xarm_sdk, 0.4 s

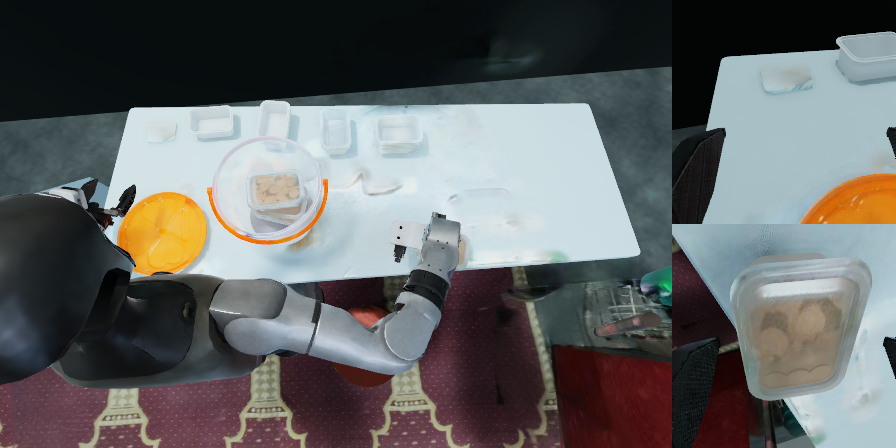R 106 -459 77, 11 -22 -97, 93 -33 18, 81. L 295 211 111, 93 -25 -29, -25 -97 3, 82. Camera -17 -239 764, 27 -2 -96, -9 -100 0
right.set_servo_cartesian([106.1, -459.2, 76.6, 169.3, 9.7, 68.9])
right.set_gripper_position(838)
left.set_servo_cartesian([294.6, 211.1, 111.4, 175.0, -73.2, -9.7])
left.set_gripper_position(850)

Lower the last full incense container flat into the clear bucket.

right.set_servo_cartesian([116.2, -464.6, 55.0, 169.4, 9.7, 68.8])
right.set_gripper_position(850)
left.set_servo_cartesian([294.6, 211.3, 111.5, 175.1, -73.2, -9.8])
